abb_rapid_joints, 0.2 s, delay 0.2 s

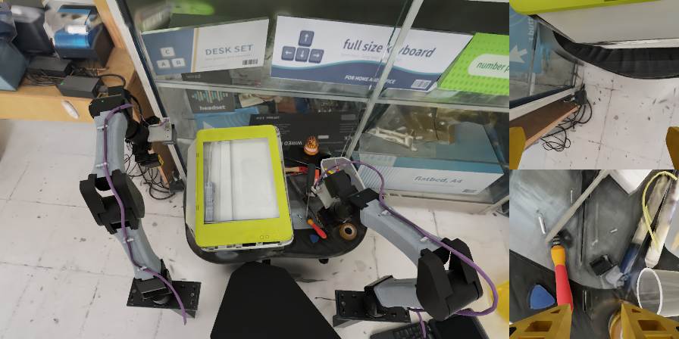R joints 28 78 48 -41 3 -9, 254 -186 87, 30 10 -95, 58 -81 9, 30. L joints 16 112 114 -83 22 98, 399 357 214, 23 -33 -91, -97 -14 -20, 92. Camera -154 29 995, 53 3 -85, 5 -100 0
T_ROB_R: MoveAbsJ [28.0,78.4,48.0,-41.5,3.1,-8.6], vmax, fine, tool0;
T_ROB_R: g_MoveTo 29.9;
T_ROB_L: MoveAbsJ [15.7,112.5,113.8,-82.9,22.3,98.0], vmax, fine, tool0;
T_ROB_L: g_MoveTo 92.4;

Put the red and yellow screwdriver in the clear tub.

T_ROB_R: MoveAbsJ [29.0,78.9,46.4,-41.2,-2.8,-9.5], vmax, fine, tool0;
T_ROB_R: g_MoveTo 28.6;
T_ROB_L: MoveAbsJ [15.7,112.9,113.8,-82.8,22.4,97.7], vmax, fine, tool0;
T_ROB_L: g_MoveTo 93.0;
